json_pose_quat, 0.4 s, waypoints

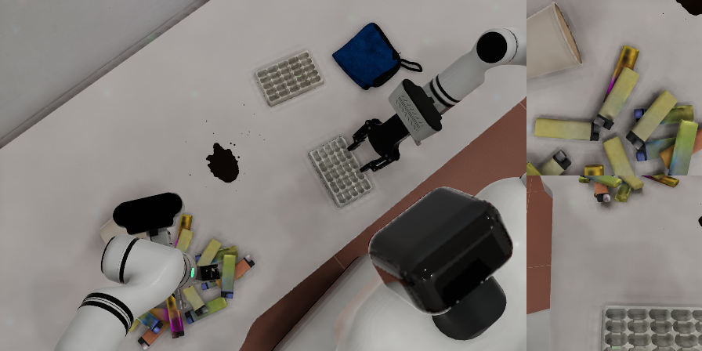R 233 -195 49, 18 62 -76, 96 -28 1, 40. L 268 182 128, -4 -10 -99, -55 -83 11, 37. Camera 117 178 1203, 18 -18 -97, -70 -71 0
{"right": {"position": [0.233, -0.195, 0.049], "rotation": [0.204, -0.750, -0.565, -0.276], "gripper": 0.040}, "left": {"position": [0.268, 0.182, 0.128], "rotation": [0.056, 0.956, -0.287, -0.006], "gripper": 0.037}}

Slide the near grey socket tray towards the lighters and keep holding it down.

{"right": {"position": [0.236, -0.182, 0.027], "rotation": [0.204, -0.750, -0.565, -0.277]}, "left": {"position": [0.278, 0.196, 0.102], "rotation": [0.080, 0.869, -0.484, 0.062], "gripper": 0.036}}
